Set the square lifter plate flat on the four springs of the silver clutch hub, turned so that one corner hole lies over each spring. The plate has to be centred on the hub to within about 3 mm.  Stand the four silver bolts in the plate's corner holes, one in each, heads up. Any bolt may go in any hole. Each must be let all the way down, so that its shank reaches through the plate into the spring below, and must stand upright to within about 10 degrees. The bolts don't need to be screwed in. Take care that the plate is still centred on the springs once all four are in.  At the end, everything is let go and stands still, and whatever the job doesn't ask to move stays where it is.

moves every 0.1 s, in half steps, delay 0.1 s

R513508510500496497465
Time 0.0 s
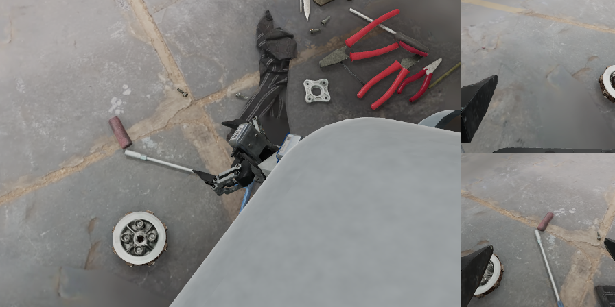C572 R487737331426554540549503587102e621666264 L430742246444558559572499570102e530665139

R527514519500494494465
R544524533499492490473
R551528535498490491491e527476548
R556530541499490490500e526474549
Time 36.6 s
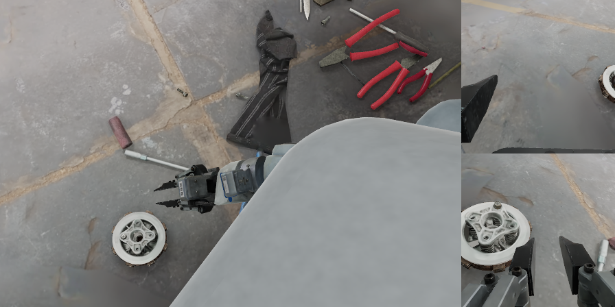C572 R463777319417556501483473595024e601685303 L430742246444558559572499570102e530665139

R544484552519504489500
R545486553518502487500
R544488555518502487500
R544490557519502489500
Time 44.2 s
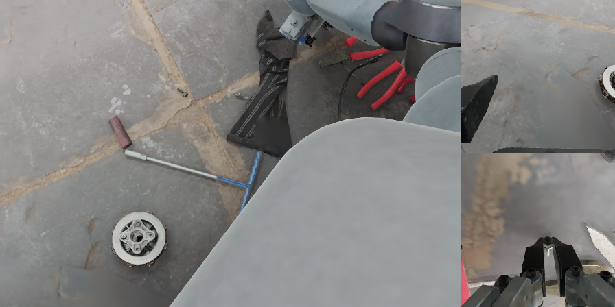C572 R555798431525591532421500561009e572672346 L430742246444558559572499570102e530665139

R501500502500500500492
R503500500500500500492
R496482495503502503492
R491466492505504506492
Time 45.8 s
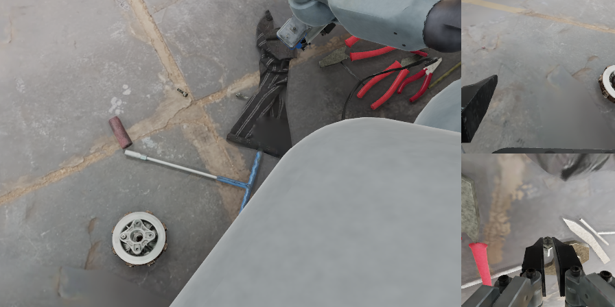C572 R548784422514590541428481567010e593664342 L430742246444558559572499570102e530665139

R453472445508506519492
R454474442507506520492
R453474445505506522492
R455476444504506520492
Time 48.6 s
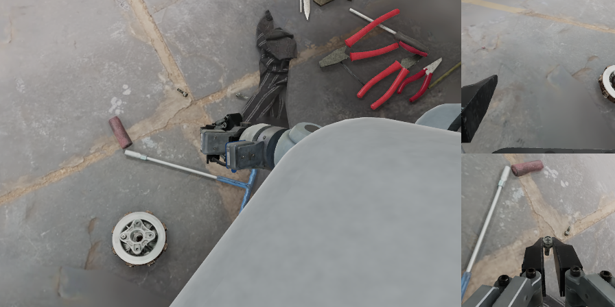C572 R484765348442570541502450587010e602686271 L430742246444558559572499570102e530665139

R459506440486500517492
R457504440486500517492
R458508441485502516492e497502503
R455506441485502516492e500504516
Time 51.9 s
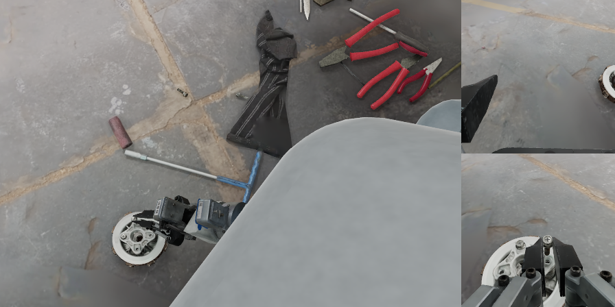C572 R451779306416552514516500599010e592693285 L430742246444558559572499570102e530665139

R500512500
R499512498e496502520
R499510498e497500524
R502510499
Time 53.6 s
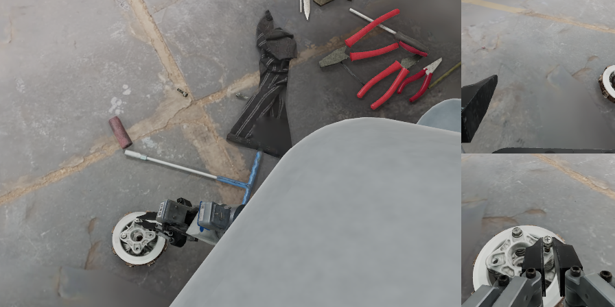C572 R451785307416552514516500599010e590694290 L430742246444558559572499570102e530665139

R499510498
R499510498e495502515
R499506498500500500516e494500518
R500504500500500500516
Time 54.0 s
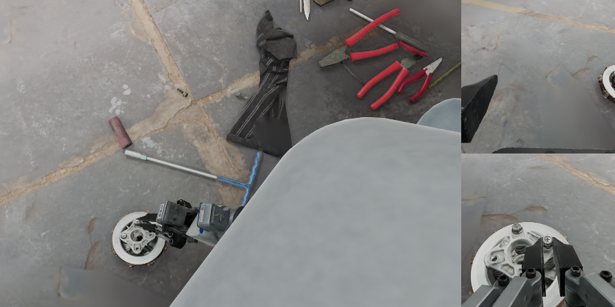C572 R451787306416552514516500599010e589694290 L430742246444558559572499570102e530665139

R500500500500500500513
hold
hold
hold
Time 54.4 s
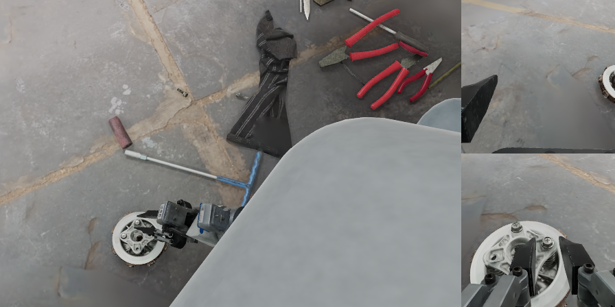C572 R451787306416552514516500599024e589694292 L430742246444558559572499570102e530665139

R504484505504498499500
R510468505507496496500
R515462511516492494500
R514462514522490492500
R515468521529486488500
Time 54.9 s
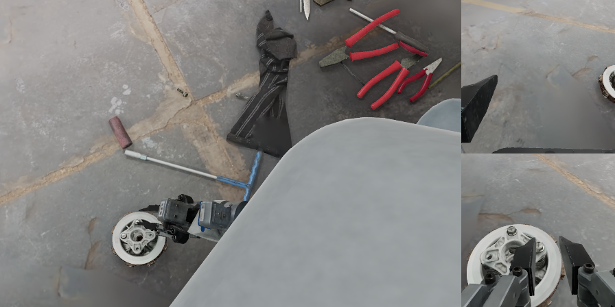C572 R453782309417554515512491599024e592692295 L430742246444558559572499570102e530665139

R514470522531484487500
R513474528530482485500
R509474532531482487500
R509476535531480487500
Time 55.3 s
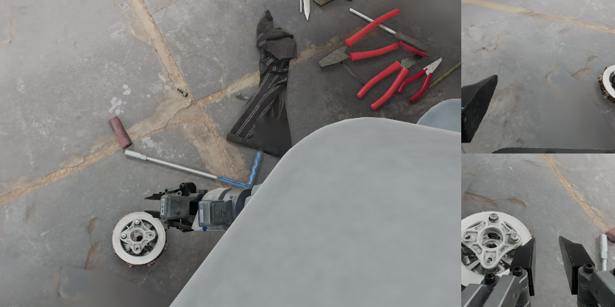C572 R457777315421559518499469595024e596688302 L430742246444558559572499570102e530665139

R512482532530480485500
R510484536531480484500
R509486535528480484500
R509488535528480484500
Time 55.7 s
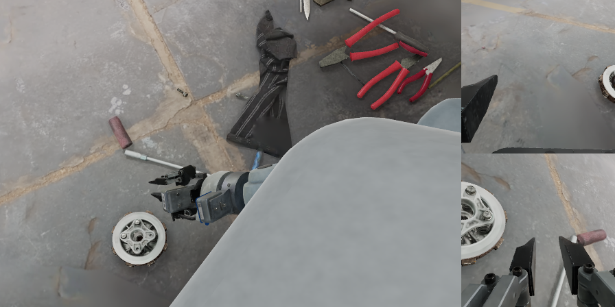C572 R460774322426564521481450585024e596685312 L430742246444558559572499570102e530665139

R511488538528478484500
R511492535527478482500
R510492539527478482500
R507492536525476484500
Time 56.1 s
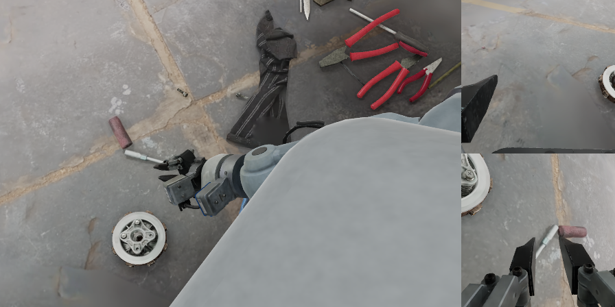C572 R463773331431568524462438569024e595680322 L430742246444558559572499570102e530665139

R510494539527476482500e491480536
R510498539527476482500e492482531
R510498536524476482500
R511498541524476482500
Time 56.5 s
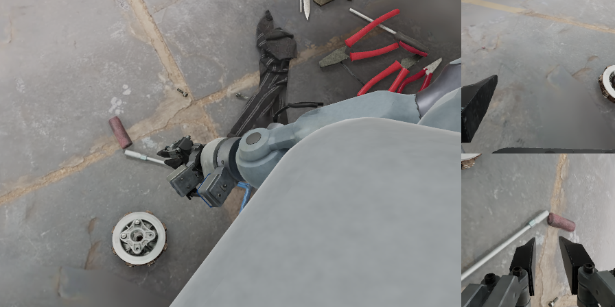C572 R465772338436572525443433548024e593676330 L430742246444558559572499570102e530665139

R509498542524476482500
R510500539523474481500
R511502541523474481500e490484525
R511504543523474481500e490486519
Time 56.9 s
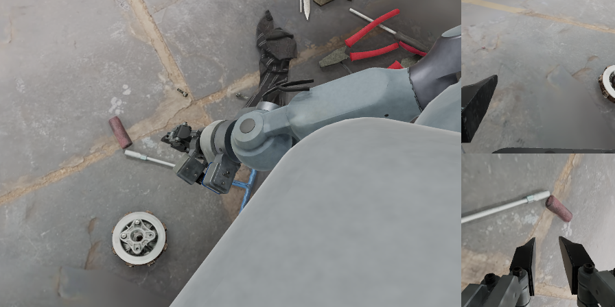C572 R467772346441576527428435524024e590671339 L430742246444558559572499570102e530665139

R512506542520474480500
R510504546520474480500
R512506545520472480500
R511508541520472480500
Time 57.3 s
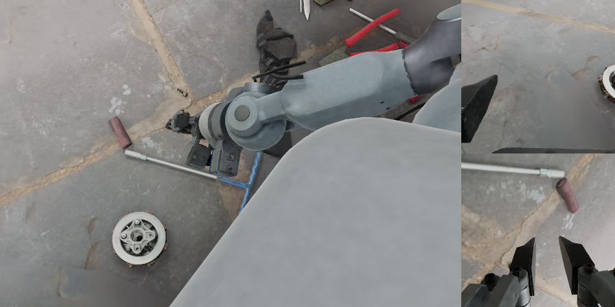C572 R469773355447580527417444500024e587667343 L430742246444558559572499570102e530665139

R514510544519472479500
R511510543517472480500
R512510548517472480500
R512512545517470480500
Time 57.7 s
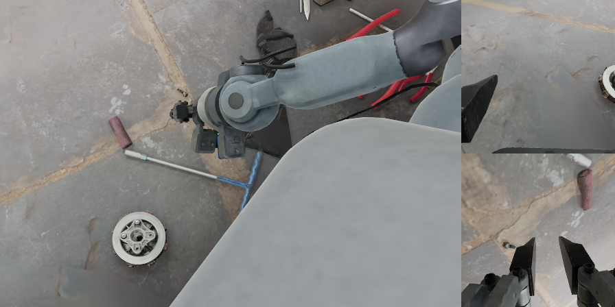C572 R471774362452583527413458475024e584664348 L430742246444558559572499570102e530665139

R511512543517470480500
R512514545516470479500
R512516542514470480500
R511518543514470480500
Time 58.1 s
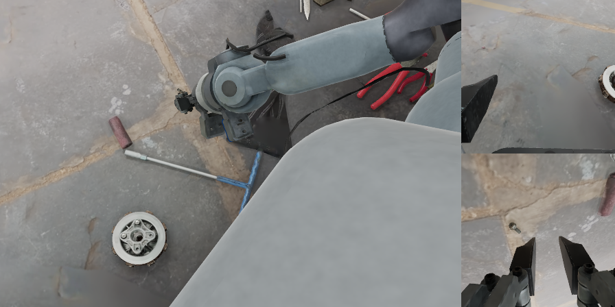C572 R472777370458587527416475452024e580661352 L430742246444558559572499570102e530665139

R511520541514470480500
R504512526508482488500
R504514520505484490500
R501518517507480489500
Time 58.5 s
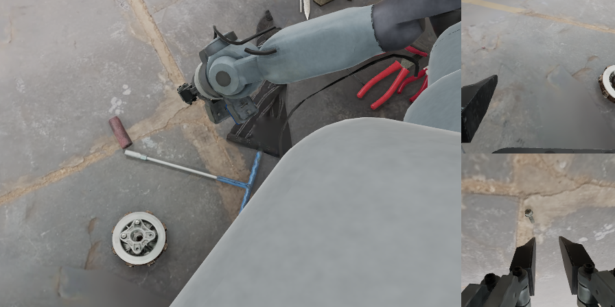C572 R474779377463589527424488436024e576660354 L430742246444558559572499570102e530665139

R504518523507482489500
R503510513503490492500
R502512509503494495500
R498514504502492496500
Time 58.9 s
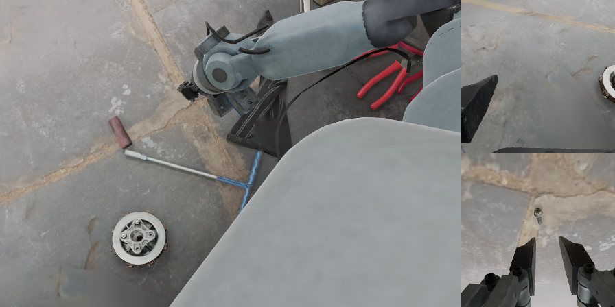C572 R474782380466590527430495428024e573660355 L430742246444558559572499570102e530665139

R501516504500490494500
R502514512503492495500
R501514510503492495500
R500514503502494496500
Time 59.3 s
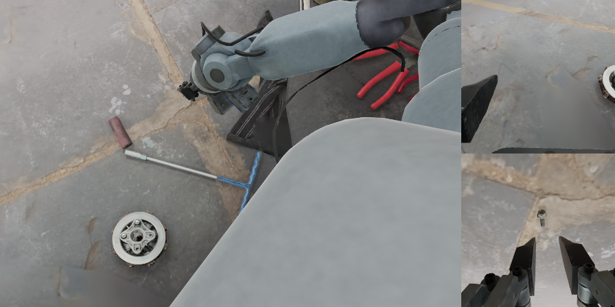C572 R474785381467591526435498424024e571661355 L430742246444558559572499570102e530665139

R500506503
hold
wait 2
R500514503
R497526505
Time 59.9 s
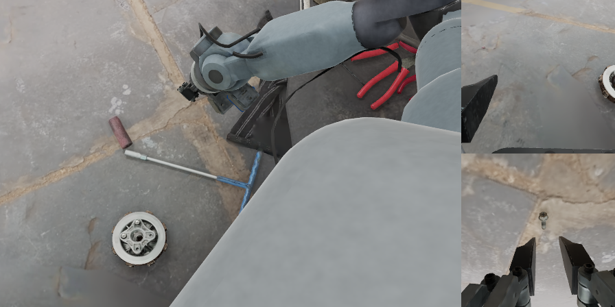C572 R474786381468591526436499423024e569662355 L430742246444558559572499570102e530665139

R498532507
R499532508
R502522506
R503520503
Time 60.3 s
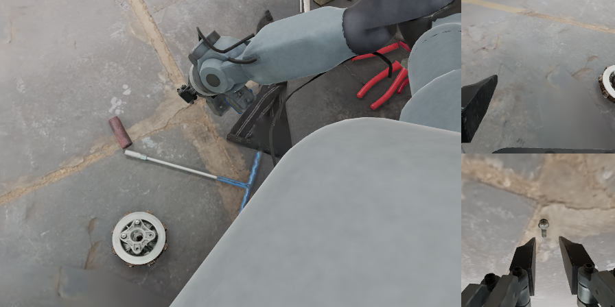C572 R473791382468591526437499423024e566664354 L430742246444558559572499570102e530665139

R500520503
R500522500
R504516502
R504514502
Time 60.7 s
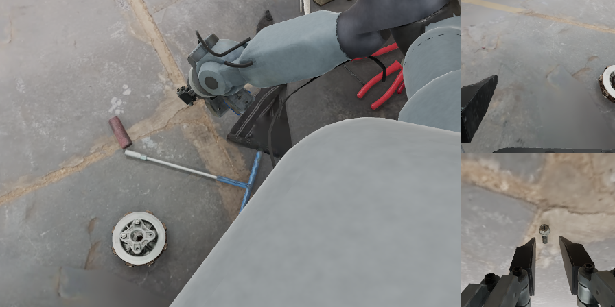C572 R472794383468591526436499423024e564666353 L430742246444558559572499570102e530665139

R503516500
R502518499500498500500
R503516500
R504514502
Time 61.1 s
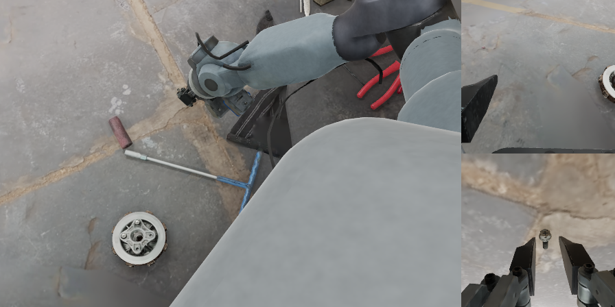C572 R472797383467591526437499422024e563667352 L430742246444558559572499570102e530665139

R502508499
R503504497
R503502497
R503502497
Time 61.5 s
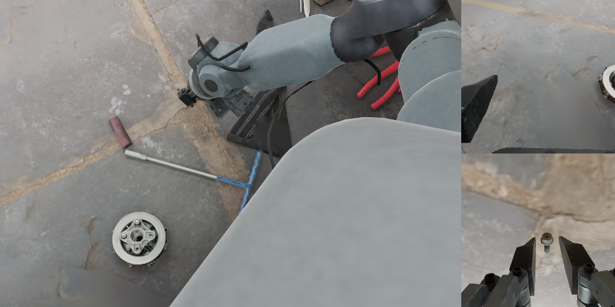C572 R472798384468591526437500422024e562668352 L430742246444558559572499570102e530665139

R503502497
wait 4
R501502502
R500504503
R500504503
hold
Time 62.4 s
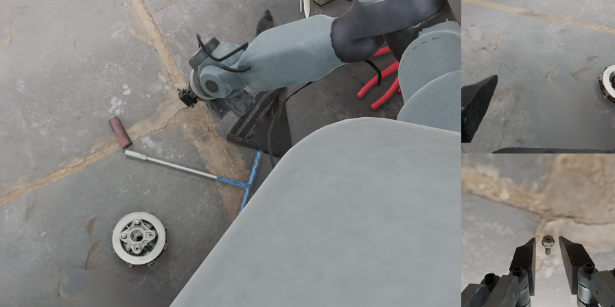C572 R472798384468591526437500422024e562668352 L430742246444558559572499570102e530665139

R499500498500500500477
R499500498500500500477
R497500500500500500485
R499500498500500500492
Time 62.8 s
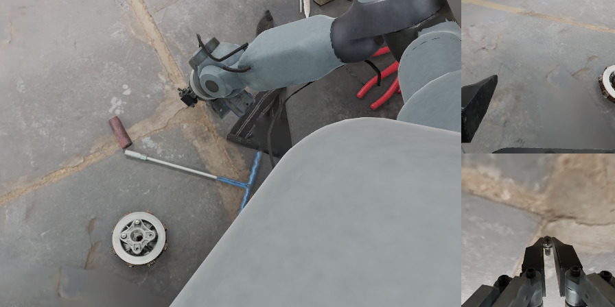C572 R472798384468591526437500422010e562668352 L430742246444558559572499570102e530665139

R500500500500500500492
R500500500500500500492
R500482494498504501492
R502462490495506504492
R497450481493514511492
R496450474492520515492
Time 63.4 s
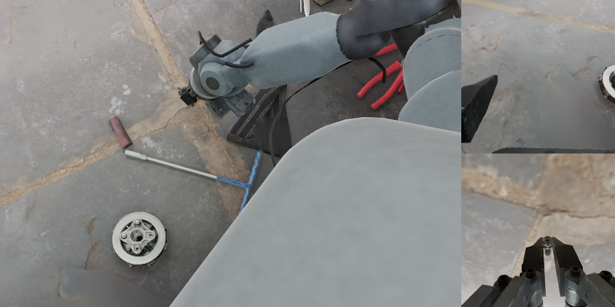C572 R473794383467591526434497425010e565666352 L430742246444558559572499570102e530665139

R494462465489518515492
R495472473490516513492
R497486487495510507492
R500496494
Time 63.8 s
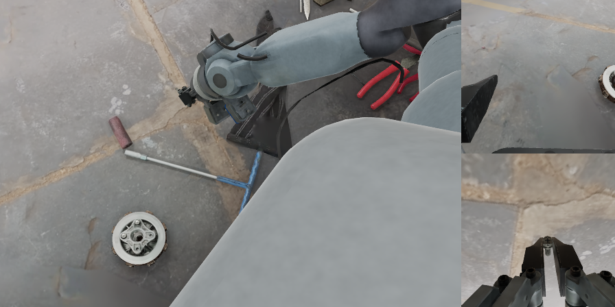C572 R472787378462589524426486434010e572664353 L430742246444558559572499570102e530665139

hold
hold
R498490491497506505492
R497482484492512509492
R495474470486520514492
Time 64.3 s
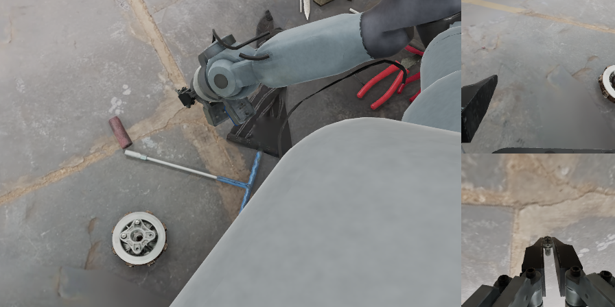C572 R472786376461589524424483437010e573664352 L430742246444558559572499570102e530665139

R490468461484526519492
R490470451483528520492
R489472447480528520492
R490476448477528519492
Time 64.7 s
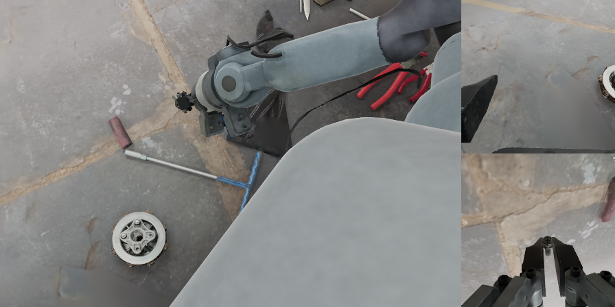C572 R470780369454586522417466456010e579663351 L430742246444558559572499570102e530665139

R488476449477526519492
R490478448479526518492
R489480447479526518492
R487482445476526518492
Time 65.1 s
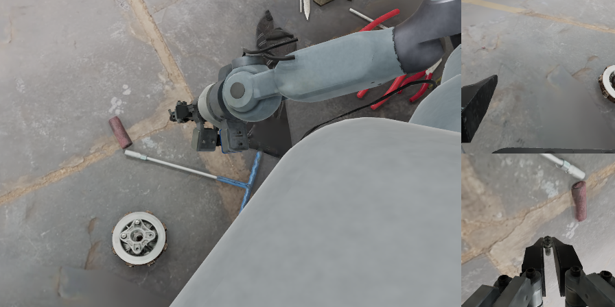C572 R468776359446582518416450479010e584664348 L430742246444558559572499570102e530665139

R486482446473524518492
R485484445473524518492
R486486446473524515492
R488488442470524515492
